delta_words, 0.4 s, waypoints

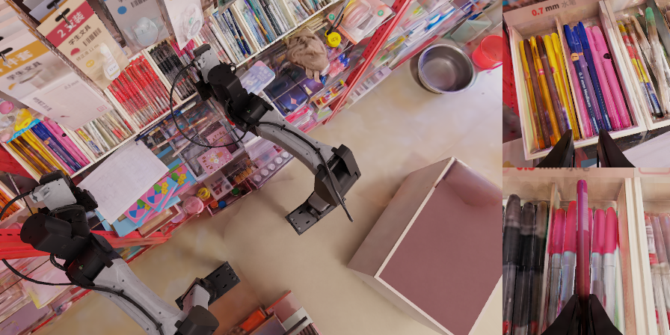R -146 737 454, -58 30 76, 79 -2 61, 8. L -450 702 123, -49 36 80, 87 19 45, 18. Camera 802, 0 98 22, 100 0 0

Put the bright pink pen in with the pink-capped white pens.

R left 3 down 1 away 8 cw 2 tipleft 1 close 8 L right 0 close 1
